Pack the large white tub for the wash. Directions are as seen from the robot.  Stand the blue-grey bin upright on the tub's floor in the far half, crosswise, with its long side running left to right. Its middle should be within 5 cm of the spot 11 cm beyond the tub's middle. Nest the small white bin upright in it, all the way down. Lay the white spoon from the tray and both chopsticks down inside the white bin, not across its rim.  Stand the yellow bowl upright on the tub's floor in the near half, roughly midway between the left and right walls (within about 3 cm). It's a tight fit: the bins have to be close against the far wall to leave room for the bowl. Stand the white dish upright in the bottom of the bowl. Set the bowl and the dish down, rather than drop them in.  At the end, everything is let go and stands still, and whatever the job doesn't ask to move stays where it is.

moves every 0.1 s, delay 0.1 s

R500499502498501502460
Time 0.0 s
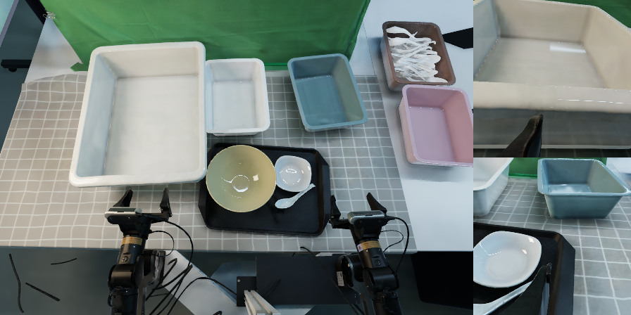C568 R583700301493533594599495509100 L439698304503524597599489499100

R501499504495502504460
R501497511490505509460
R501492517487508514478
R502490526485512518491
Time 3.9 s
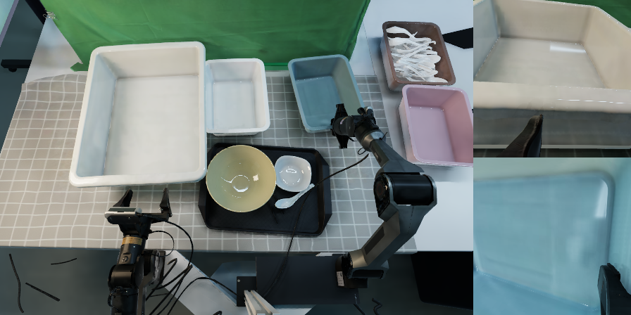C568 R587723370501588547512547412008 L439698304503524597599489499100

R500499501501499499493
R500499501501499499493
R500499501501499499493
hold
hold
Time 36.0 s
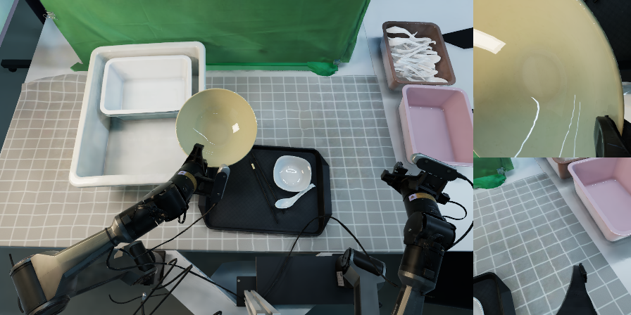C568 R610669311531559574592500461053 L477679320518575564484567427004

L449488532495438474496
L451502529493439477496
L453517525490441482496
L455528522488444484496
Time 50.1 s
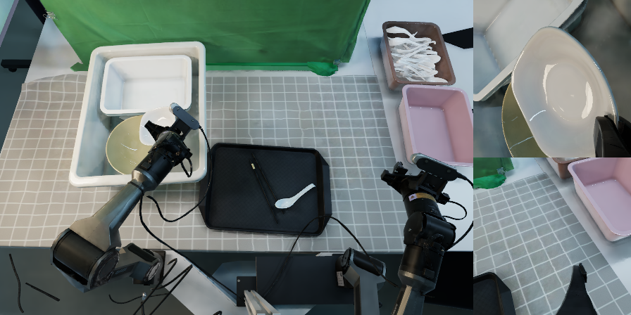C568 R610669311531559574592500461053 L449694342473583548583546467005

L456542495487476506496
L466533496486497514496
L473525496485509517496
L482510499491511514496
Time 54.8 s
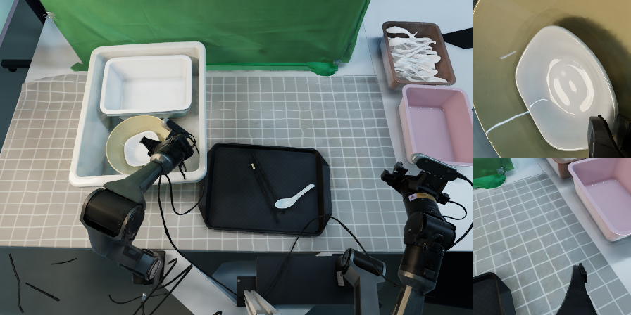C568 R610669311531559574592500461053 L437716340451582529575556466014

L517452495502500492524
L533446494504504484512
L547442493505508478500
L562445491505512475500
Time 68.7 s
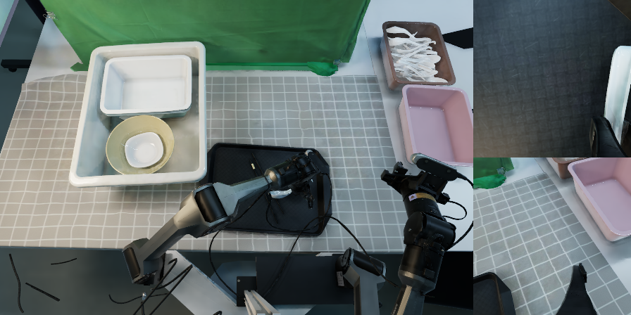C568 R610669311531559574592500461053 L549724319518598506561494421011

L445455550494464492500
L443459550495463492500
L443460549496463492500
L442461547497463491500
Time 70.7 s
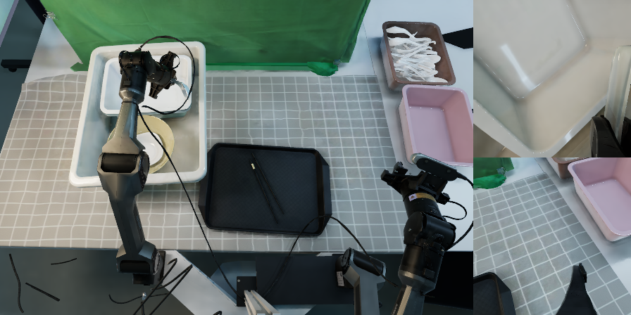C568 R610669311531559574592500461053 L444696399509588547545454576011

L445546529498510526500
L460548521496514524500
L473547516494515521500
L488538510495510513500
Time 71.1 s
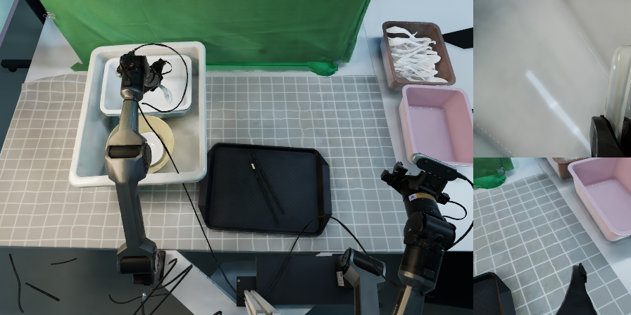C568 R610669311531559574592500461053 L429715407494590542563471572011

L496530506496505507500
L500517503499502503500
L502507504
L502499504502501502500
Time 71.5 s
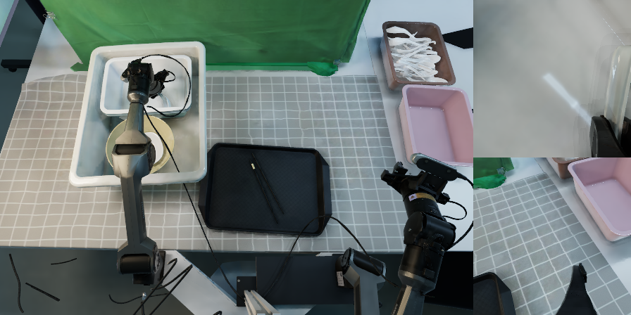C568 R610669311531559574592500461053 L428726407492592538568477570011

L502493504502501502500
L502493503502501502514
L502493503502501502512
L502493503502501502506
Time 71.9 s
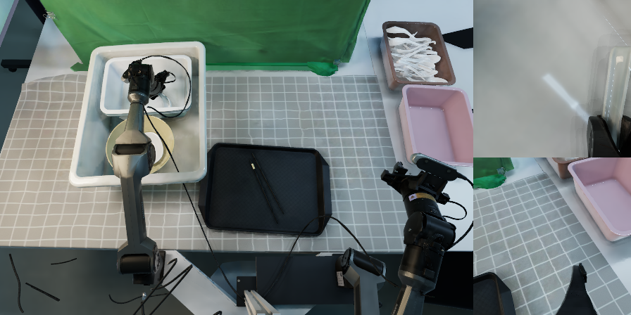C568 R610669311531559574592500461053 L428726407492592538568477570022

L502493503
L502493502
L501494502
L501494502
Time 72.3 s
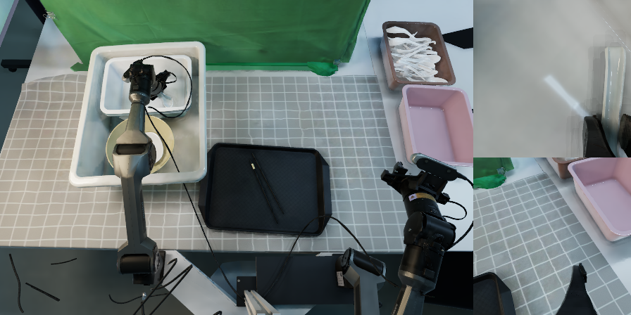C568 R610669311531559574592500461053 L428726408491592539569477569022

L500496501
hold
hold
L500493498
L501488496
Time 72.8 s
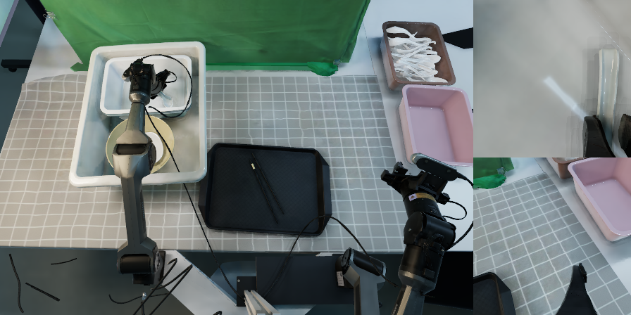C568 R610669311531559574592500461053 L428725408491591540569477569022

L504476491
L506469485500500499500
L518461476499504498533
L528457470499508497533
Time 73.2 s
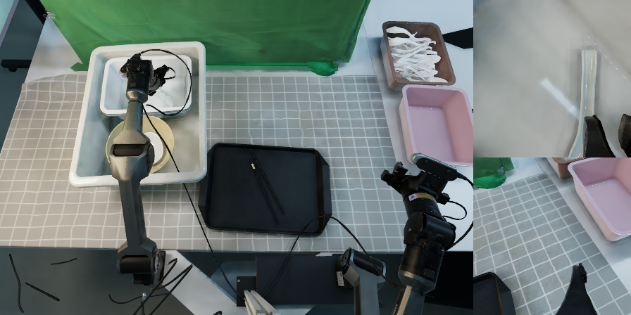C568 R610669311531559574592500461053 L429715406491590542569475568029

L543455465499517497519
L554455462499525497500
L562460458499537502500
L565465456500545507500
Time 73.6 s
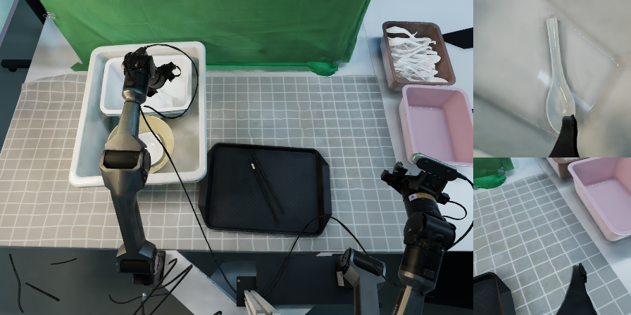C568 R610669311531559574592500461053 L444696394502589545584474548054

L565475454500555514500
L563483454501561518500
L559494455501564522500
L555501455502566525500
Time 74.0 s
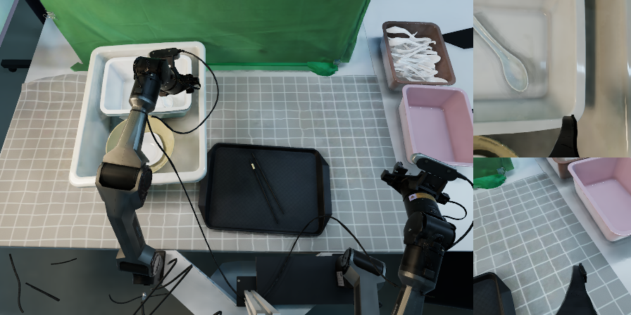C568 R610669311531559574592500461053 L462687381513589543599488495054

L551508457502566526500
L548513458502566527500
L546518459502566527500
L545523458501567527500
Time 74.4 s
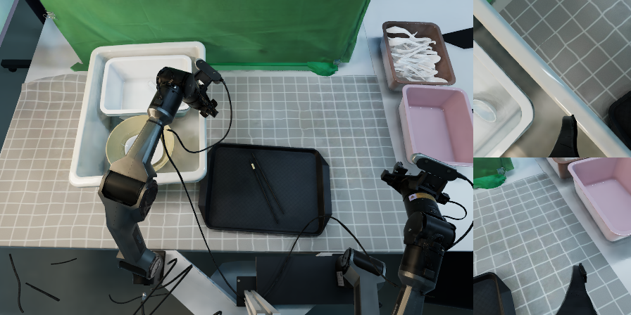C568 R610669311531559574592500461053 L482688366518593533560516422054

L547528455500567525500
L548532452499566524500
L550537448497562521500
L551541446495558518500
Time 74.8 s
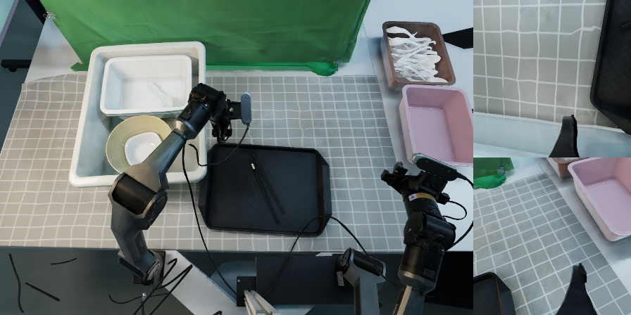C568 R610669311531559574592500461053 L496694353516596524494525403054

L550547445492551515500
L549551443490546513500
L546553442489543512500
L545553441489542511500
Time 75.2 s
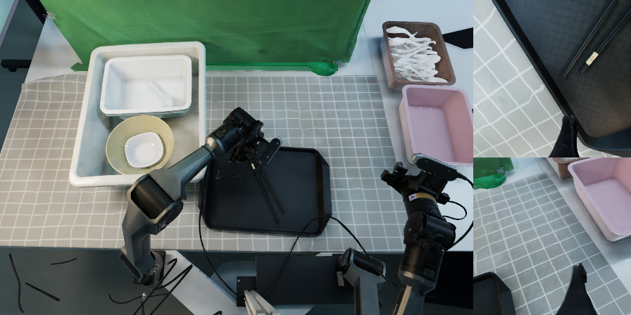C568 R610669311531559574592500461053 L515708333510599509433514427054

L536546449491537510500
L527539458493532509500
L515525474495520506500
L507515486497511503500
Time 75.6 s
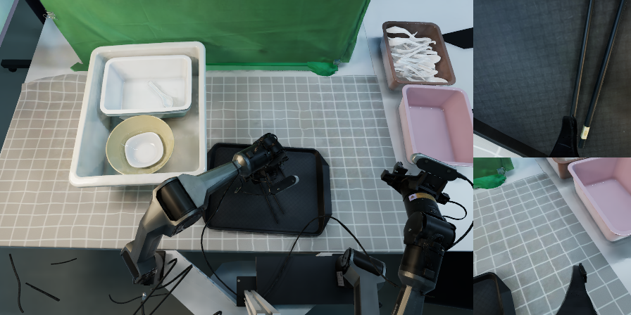C568 R610669311531559574592500461053 L525720320503600501410503457054

L502508494498504501500
L501506497
L500506496497500501500
L499506496497500502500
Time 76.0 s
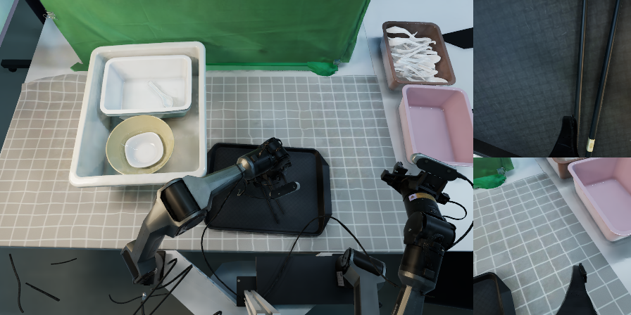C568 R610669311531559574592500461053 L525720319502600501408503460054

L499506496497500502500
L500505497
L500503497
L499501497
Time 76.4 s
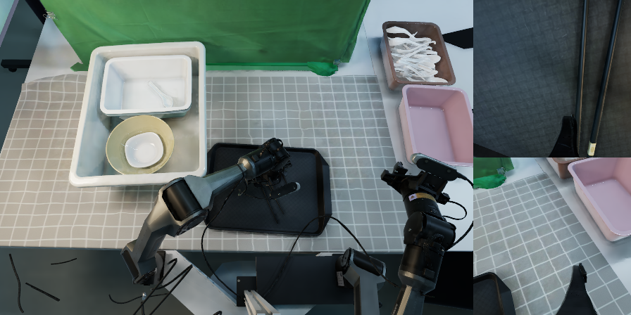C568 R610669311531559574592500461053 L526722319502600500408502460054

L499500498
hold
hold
hold
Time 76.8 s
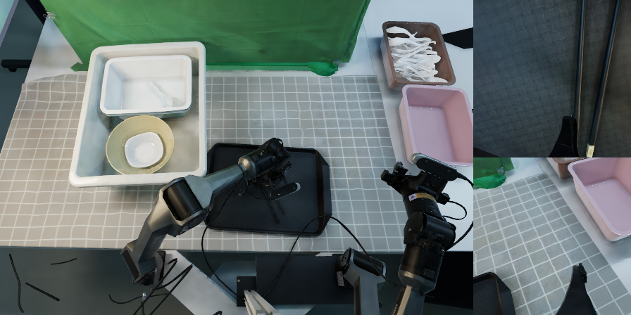C568 R610669311531559574592500461053 L525722318501600499408501460054

hold
L500505500
L501510500
L502521501
L503531501
L502534501
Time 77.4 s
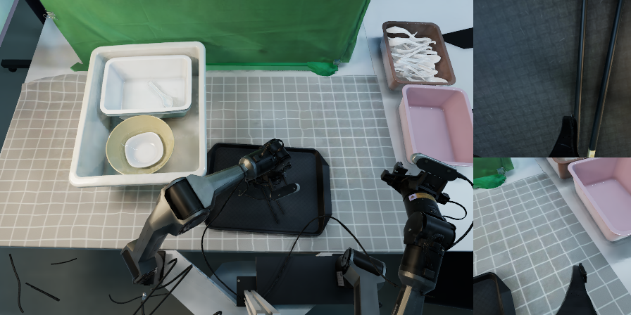C568 R610669311531559574592500461053 L525726318500600498408500460054

L502532501
L501522501
L501515501
L500509500
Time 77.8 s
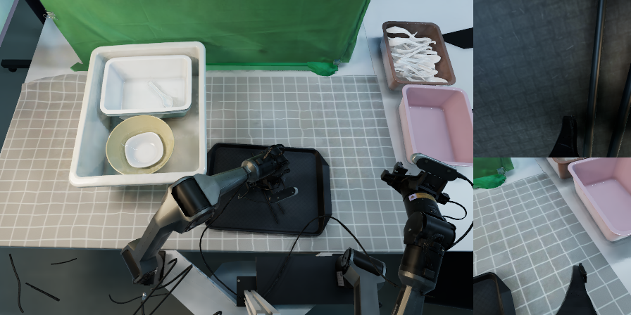C568 R610669311531559574592500461053 L526734319500600498408500460054

L499505500
L499504499500501499460
L499503500500501499460
L499503500501500499460
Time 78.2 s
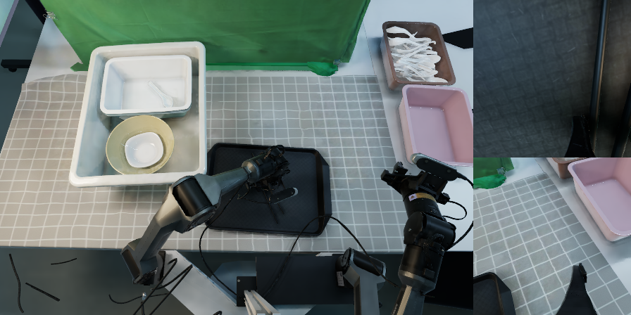C568 R610669311531559574592500461053 L526735318501600498408500461020

L499502500501500500480
L499502501501500500490
L499502501500500500490
L499502501500500500490
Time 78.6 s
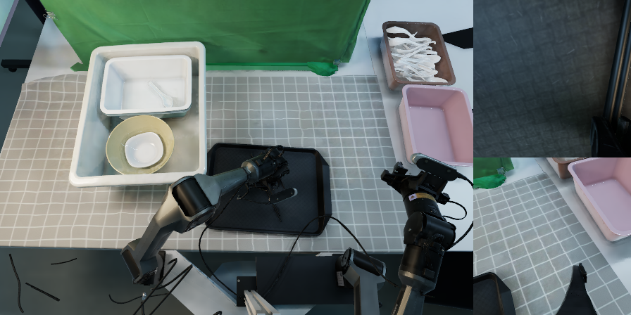C568 R610669311531559574592500461053 L526735318501600498408500461011

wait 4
L499496500
L499491500
L494477506502499500490
L490464513503499501490
L479448528507499501490
L469439542511499501490
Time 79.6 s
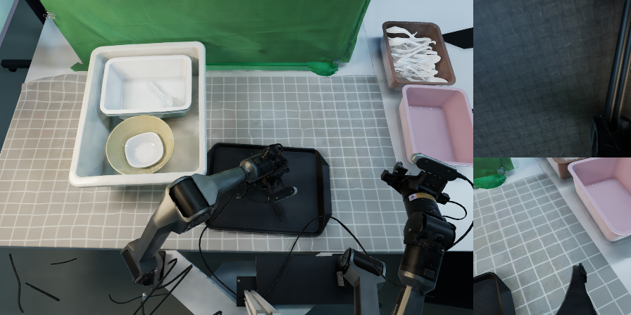C568 R610669311531559574592500461053 L525731320501600499408501460010

L461436553515497501490
L457437558517496501490
L454439559518491500490
L451440558518486499490
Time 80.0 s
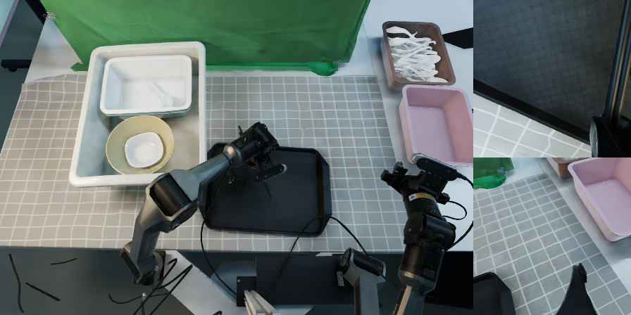C568 R610669311531559574592500461053 L512712339501599516410508457010

L448442557516477496490
L445444556515470492490
L442449555513462487490
L439452554512456483490
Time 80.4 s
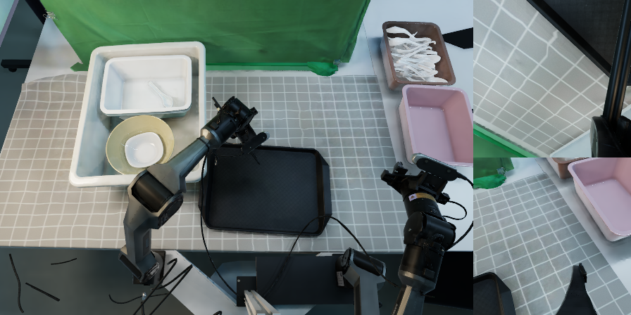C568 R610669311531559574592500461053 L496698358500595531427522435010

L436458553510450478490
L434462551508447474490
L433471549506446471490
L434480547504447468490
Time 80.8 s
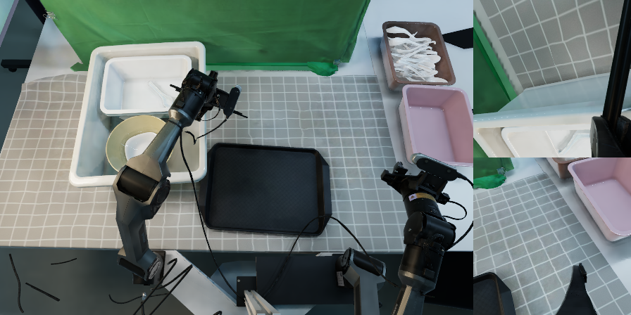C568 R610669311531559574592500461053 L474687377502591542482541411010

L434491545503451469490
L433496544503454471490
L433505540503462476490
L433511537503468481490
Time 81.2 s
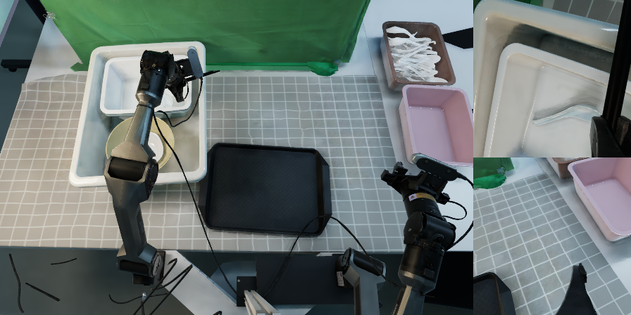C568 R610669311531559574592500461053 L451689392505589546542540418010

L435523532502476490490
L437530530501482498490
L446540523498489506490
L453545518495493513490
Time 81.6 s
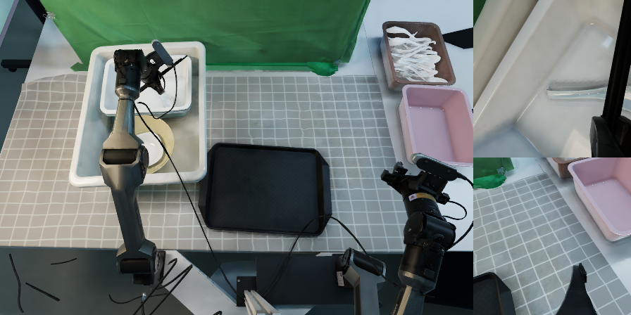C568 R610669311531559574592500461053 L432700401501589545561535429010

L467545511494496513490
L477542507494498511490
L487531504496498506490
L493521505499499504490
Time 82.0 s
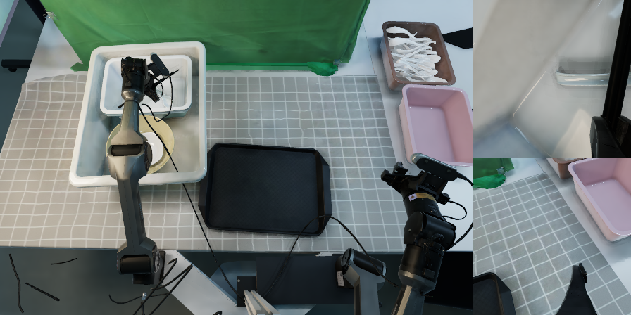C568 R610669311531559574592500461053 L422722404488593535559535427010

L496507505
L498499505503499501490
L499495504503499501514
L499493503502499501512
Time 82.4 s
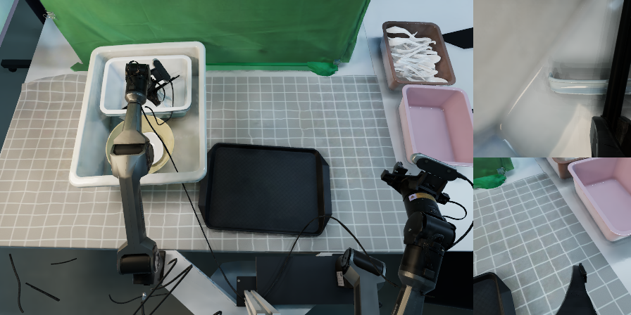C568 R610669311531559574592500461053 L421726405487593535559535427013

L499492502502499501509
L499491502
L499491502
L499490502
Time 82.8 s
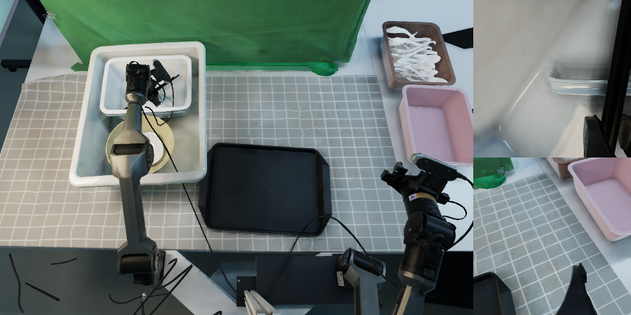C568 R610669311531559574592500461053 L421727405487593535559536427022

L500491501
L500492501
L501493501
L501496501
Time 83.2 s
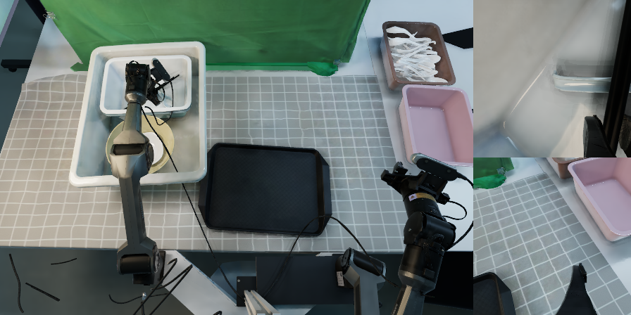C568 R610669311531559574592500461053 L421725405486592536559537428022

L501498500
L501498500
hold
hold
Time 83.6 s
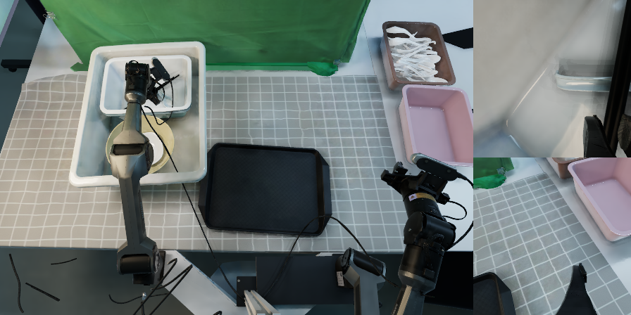C568 R610669311531559574592500461053 L421724405486592536559537428022

hold
hold
L501495498
L501490497
L503477491501498498500
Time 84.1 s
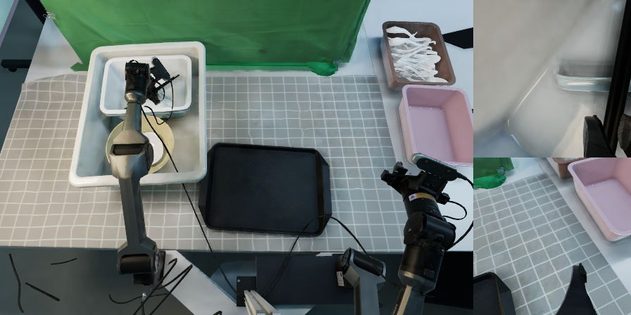C568 R610669311531559574592500461053 L421723405486592537559538429022

L505467485501497497500
L507457475502488491500
L509452467504481486500
L511450455506474481500
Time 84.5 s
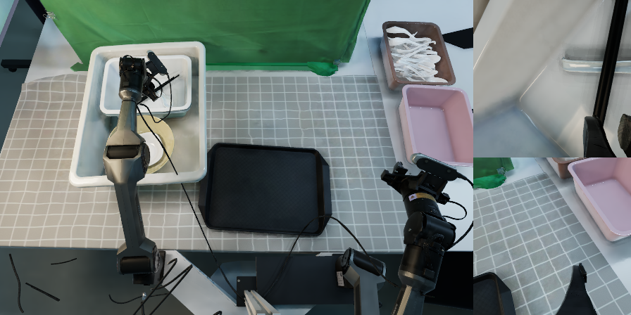C568 R610669311531559574592500461053 L422711400486591539565538434022

L511449448509471478500
L510448445513471478500
L509448444516472478500
L508448444520473478500
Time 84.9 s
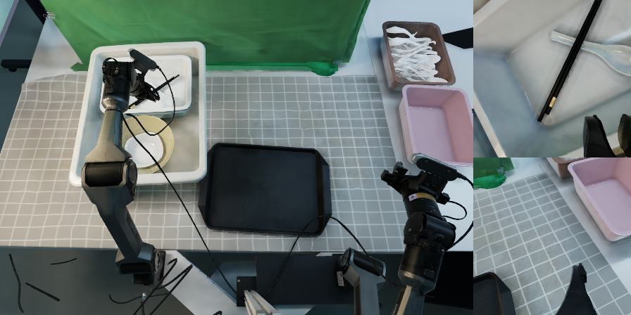C568 R610669311531559574592500461053 L426692383492589545588527461022

L508448445523474478500
L508452449525476479500
L507457454526479480500
L504470468520485484500
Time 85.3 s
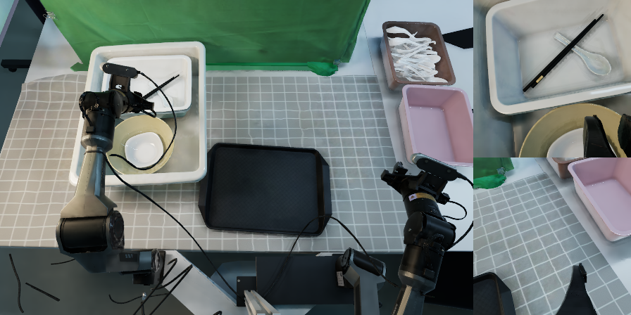C568 R610669311531559574592500461053 L429672362495574567599510496022

L502481480514490488500
L500493492507494493500
L499499498503497496500
L499502501
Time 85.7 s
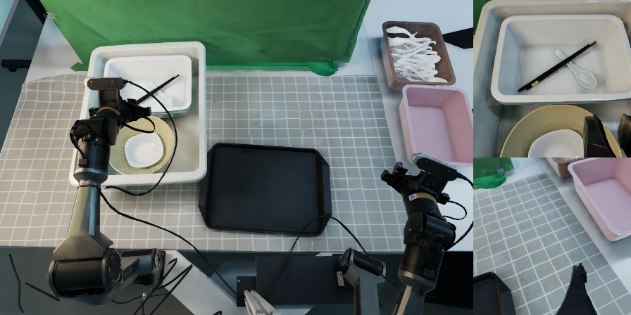C568 R610669311531559574592500461053 L430666356496566575600501505022

L498503501
L498503501
L498502501
L499502501
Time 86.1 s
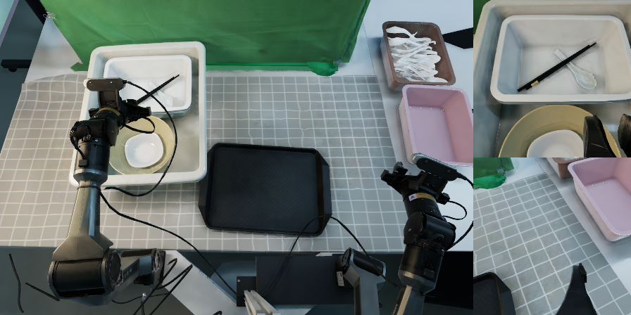C568 R610669311531559574592500461053 L429667356496566575600500505022

hold
hold
hold
hold
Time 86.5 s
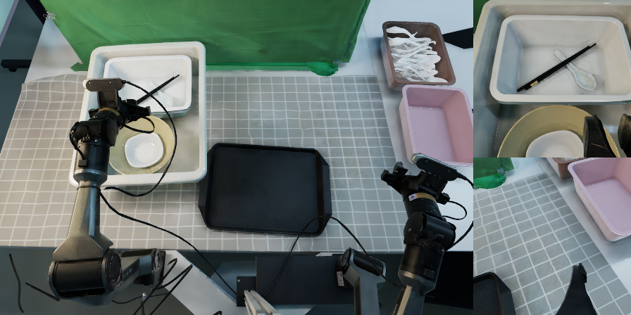C568 R610669311531559574592500461053 L429667357496566575600499506022

hold
hold
hold
hold
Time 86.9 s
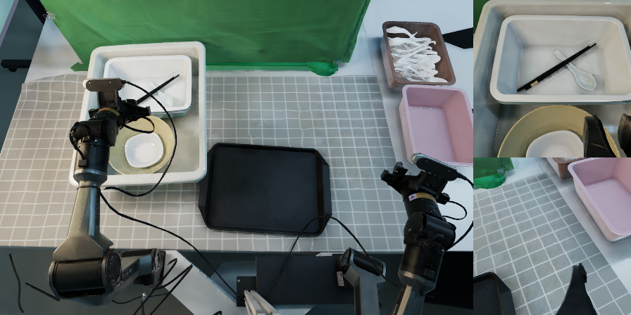C568 R610669311531559574592500461053 L429667357496566575600500506022

hold
hold
hold
hold
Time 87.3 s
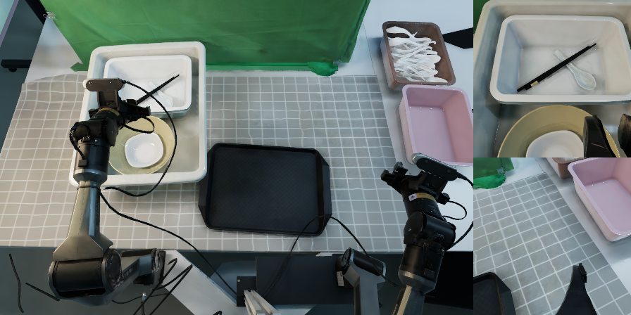C568 R610669311531559574592500461053 L429667357496566575600500506022

hold
hold
